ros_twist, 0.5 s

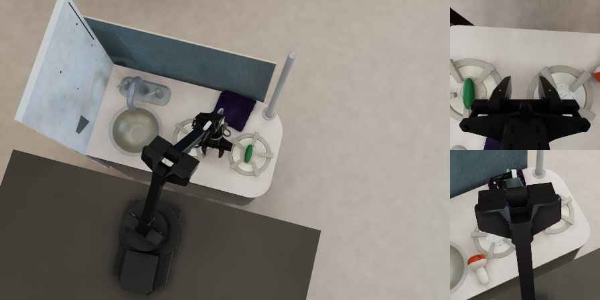R 245 -115 82, -33 0 -94, 0 100 0, 36. Camera 39 -179 1296, 17 3 -98, 19 -98 1

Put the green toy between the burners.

twist: {linear: {x: 0.029, y: -0.110, z: -0.012}, angular: {x: 0.01, y: 0.12, z: 0.00}}
gripper: {position: 0.036}
